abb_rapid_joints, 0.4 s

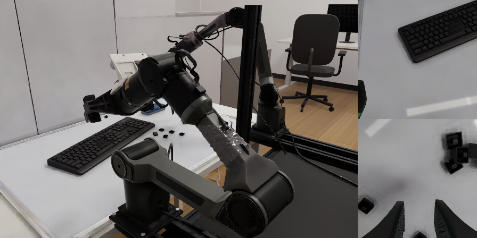R joints 26 107 -67 -5 53 65, 316 -173 80, 3 -4 -100, -60 -80 2, 25. L joints -2 -3 -29 -4 67 8, 103 291 253, 83 -10 -55, -15 -99 -5, 100. Camera -427 667 480, 61 -70 -36, -75 -66 0
T_ROB_R: MoveAbsJ [25.6,106.8,-67.0,-5.0,52.7,65.3], vmax, fine, tool0;
T_ROB_R: g_MoveTo 24.6;
T_ROB_L: MoveAbsJ [-2.3,-2.7,-28.8,-4.1,66.6,7.6], vmax, fine, tool0;
T_ROB_L: g_MoveTo 100.4;

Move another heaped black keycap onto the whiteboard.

T_ROB_R: MoveAbsJ [17.1,105.6,-66.0,-3.1,51.0,46.0], vmax, fine, tool0;
T_ROB_R: g_MoveTo 24.4;
